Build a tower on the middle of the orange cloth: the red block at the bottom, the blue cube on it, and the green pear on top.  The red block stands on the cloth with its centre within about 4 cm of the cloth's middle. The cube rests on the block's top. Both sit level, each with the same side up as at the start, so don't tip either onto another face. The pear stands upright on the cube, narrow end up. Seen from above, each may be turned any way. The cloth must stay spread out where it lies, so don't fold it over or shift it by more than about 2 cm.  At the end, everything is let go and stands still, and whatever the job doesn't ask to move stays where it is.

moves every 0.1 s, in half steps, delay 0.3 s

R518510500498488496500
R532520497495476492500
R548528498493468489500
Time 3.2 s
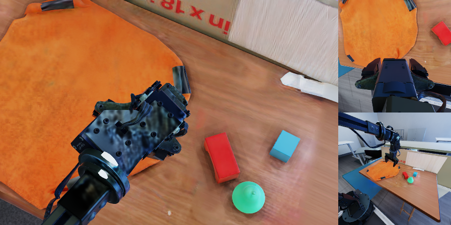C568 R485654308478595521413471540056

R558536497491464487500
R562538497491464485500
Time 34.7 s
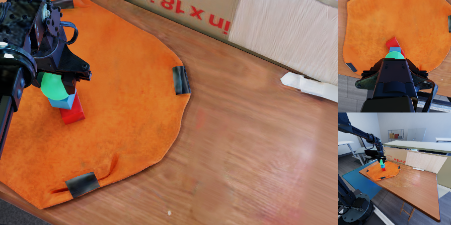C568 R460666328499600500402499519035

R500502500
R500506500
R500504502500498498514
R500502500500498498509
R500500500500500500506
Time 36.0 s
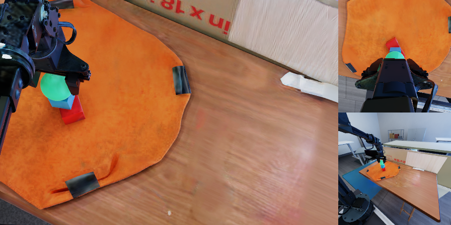C568 R460665328500600499402500518048

R499440484
R498454476
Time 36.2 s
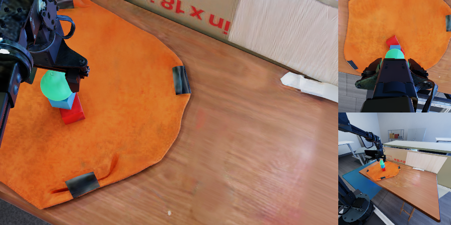C568 R460661328500600498402500519051

R498466474
R498480482
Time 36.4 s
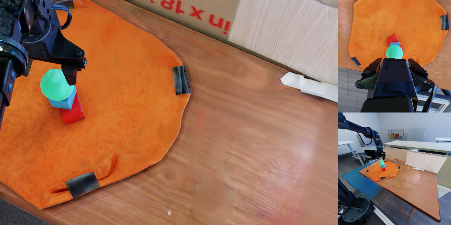C568 R460656327500600498402500519051

R499490490
R499496494
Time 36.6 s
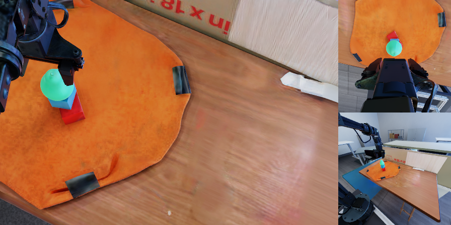C568 R460651325500600499402500519051

R498498496
R498498496
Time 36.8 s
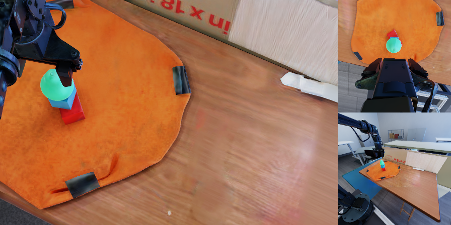C568 R460650324500600501402500519051

R500496496
hold
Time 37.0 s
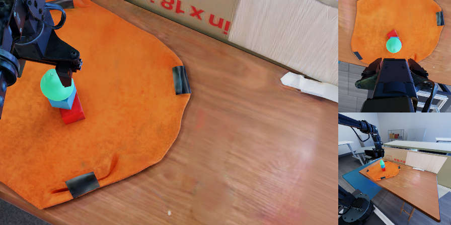C568 R460650324500600500402500519051

hold
hold
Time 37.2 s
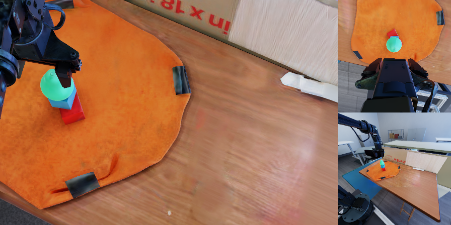C568 R460650324500600500402500519051

hold
hold
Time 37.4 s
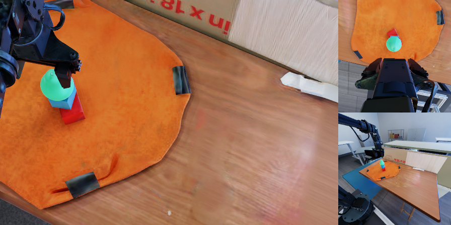C568 R460649324500600500402500519051

hold
hold
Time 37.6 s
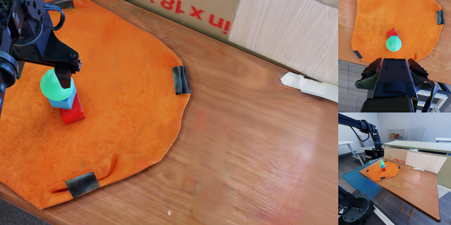C568 R460649323500600500402500519051

hold
hold
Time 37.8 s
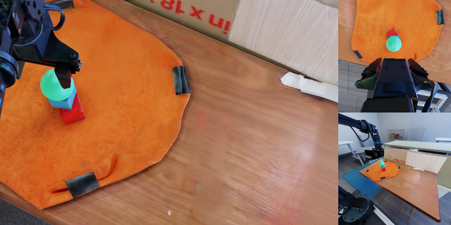C568 R460649323500600500402500519051

hold
hold
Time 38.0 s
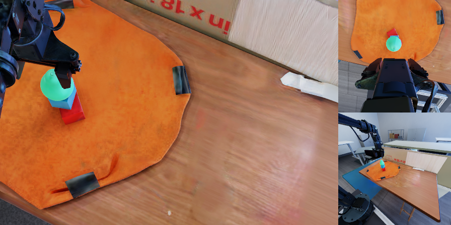C568 R460649323500600500402500519051

hold
hold
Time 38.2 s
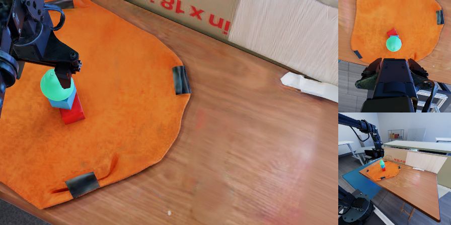C568 R460649323500600500402500519051

hold
hold
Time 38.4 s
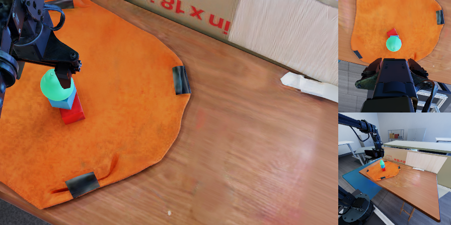C568 R460649323500600500402500519051

done
